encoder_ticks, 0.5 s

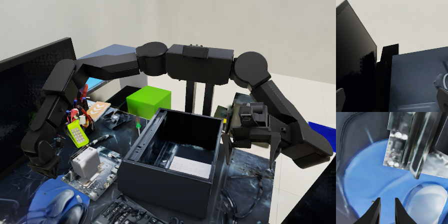R joints -78 59 102 -68 82 5 -68, 578 -460 66, -3 6 -100, -4 100 6, 15. L joints 39 -43 -38 136 11 36 -81, 539 217 333, 96 -2 -28, -10 -95 -29, 99. Torso joints 40. Base. Camera 959 139 744, -78 -26 -56, -31 95 0
1163,2718,3210,1278,2976,2102,1273,15,2496,1558,1612,3595,2179,2453,1130,99,40,0,0,2048

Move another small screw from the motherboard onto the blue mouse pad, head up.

1155,2718,3218,1235,2908,2330,1192,15,2496,1558,1612,3595,2179,2453,1130,99,40,0,0,2048
